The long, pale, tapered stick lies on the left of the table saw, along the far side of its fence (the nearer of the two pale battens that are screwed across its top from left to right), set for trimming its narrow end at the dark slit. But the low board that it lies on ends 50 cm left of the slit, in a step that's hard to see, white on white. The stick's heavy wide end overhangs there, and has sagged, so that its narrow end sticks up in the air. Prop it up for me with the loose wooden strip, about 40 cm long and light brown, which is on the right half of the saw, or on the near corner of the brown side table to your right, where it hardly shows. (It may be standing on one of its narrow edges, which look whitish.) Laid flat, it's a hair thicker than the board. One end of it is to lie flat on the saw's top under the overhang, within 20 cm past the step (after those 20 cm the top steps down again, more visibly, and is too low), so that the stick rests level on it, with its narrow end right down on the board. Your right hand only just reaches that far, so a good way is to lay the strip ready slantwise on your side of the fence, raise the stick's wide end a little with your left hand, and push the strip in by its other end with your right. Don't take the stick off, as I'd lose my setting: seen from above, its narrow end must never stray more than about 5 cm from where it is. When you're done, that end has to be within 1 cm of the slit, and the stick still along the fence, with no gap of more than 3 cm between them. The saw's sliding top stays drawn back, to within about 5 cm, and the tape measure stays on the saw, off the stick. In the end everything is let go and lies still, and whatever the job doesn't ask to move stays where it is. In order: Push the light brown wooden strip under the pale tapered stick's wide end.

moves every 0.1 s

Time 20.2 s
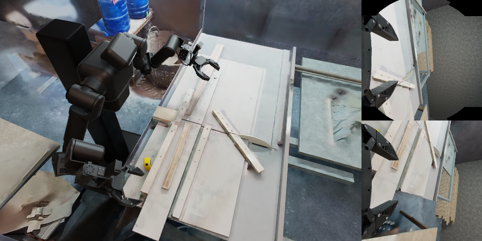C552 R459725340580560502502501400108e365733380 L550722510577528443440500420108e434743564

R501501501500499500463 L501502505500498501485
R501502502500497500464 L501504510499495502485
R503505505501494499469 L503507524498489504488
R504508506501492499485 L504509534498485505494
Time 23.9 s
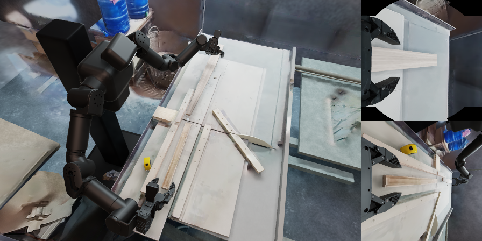C552 R476762367528547584595499469072e388719361 L563767624523576560594499465093e477728550

R499521504 L499521505
R500515504 L498515504
R500507502e503496497 L498506504
R501502501e501494496 L498502503
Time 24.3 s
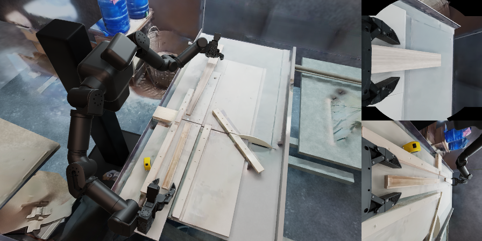C552 R476768368528547584595499469072e390720362 L563773625523577560594499465093e476729550

R498501499 L499500503
L499500503
L499499503
L499499503
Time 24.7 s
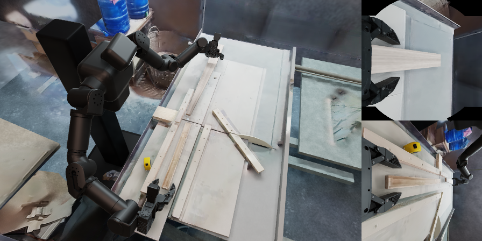C552 R476768368527547584595499469072e390719361 L563773625523577560594499465093e476729551

L499499502
hold
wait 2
R500500500500500501460 L499500500500500501460
R500500500500500501460 L500500500500500501460
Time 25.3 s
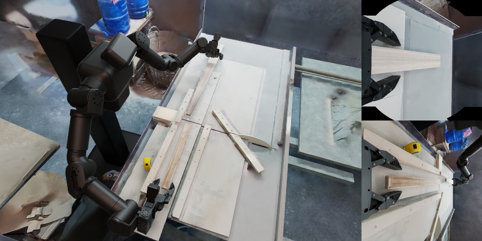C552 R476768368527547584595500470054e389719361 L563773626522577560594500466077e476729551

R501500500500500500460 L500500500500500500460
R501500500500500500460 L501499500500500500460
R500500500501500500464 L501499499500500500460
R500500500501500500464 L501500499500500500460
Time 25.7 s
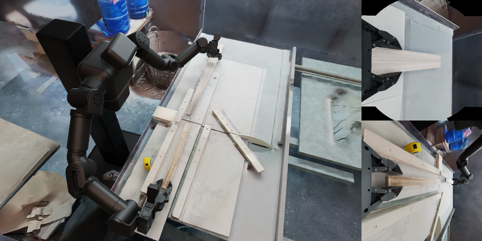C552 R476768368527547584595500470036e390719361 L563773626522577561594500466066e476729551

R500500500500500500464 L501500499500500500460
R500495500
R500489500
R500474499
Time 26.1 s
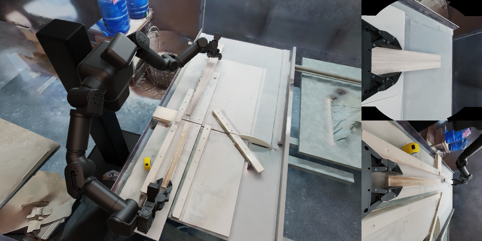C552 R476765368527547584595500470036e388717360 L563773626522577561594501466066e477729551

R500463499
R500452509e478465481
R501447520e474458481
R498468543499499501490
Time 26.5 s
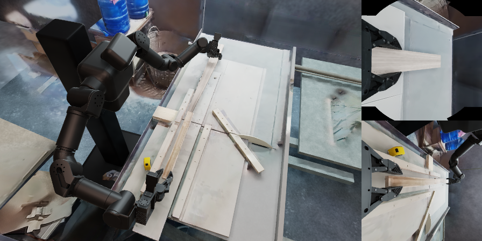C552 R478746374529547584595499468036e380705354 L563773626522577561594501466066e477729551

R500488561500501501490
R497503571 L500499500501500499490
R498506570500500501490 L500497500502500499490
R499506571e493510505 L499495500503500499490
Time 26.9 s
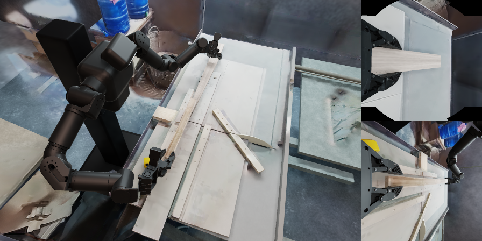C552 R479746401530547583594500466036e374700353 L563772626522575562594500466066e476729550

R499505571e498519508 L499494500504500499490
R502502572501501500490 L499494501504500499490
R503501571 L499494501504500499490
R502501572501500499490e513535515 L499493501504500499490
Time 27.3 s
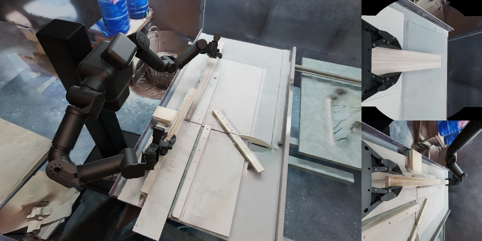C552 R481749428532549581593500463036e376709357 L563770626524572565594500466066e475731549

R504500572e517541520 L499492501504500499490
R503500573502500499490 L499491501
R504499573 L499491501502500499490
R503500573502500500490 L499491501
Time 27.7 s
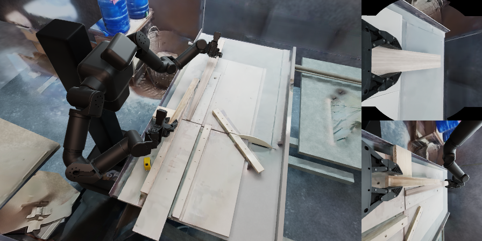C552 R483751453533548581592500462036e383723364 L563767626525570567594500466066e474732549

R503499574 L499492501502500500490
R502500574501500499490e532538544 L499495501
R502500574e531536550 L499497501
R501503575502501500490 L499498501
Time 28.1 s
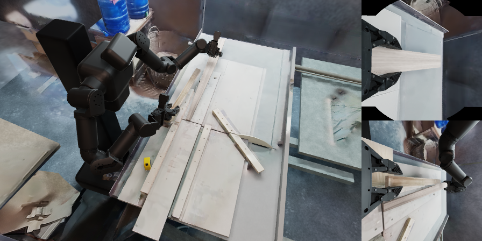C552 R486754484536548580591500459036e398739384 L563765625525569568594500466066e474732548

R500507573 L499499501
R499511573502501500490 L499499501
R499514571501502500490 L499499501
R497518569501502501490
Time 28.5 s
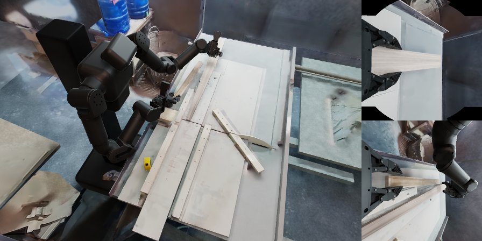C552 R488759511540547578589499455036e406746404 L563765625525569568594500466066e474732548

R497520567501502501490
R497519557
R496516547501501501490
R498510530
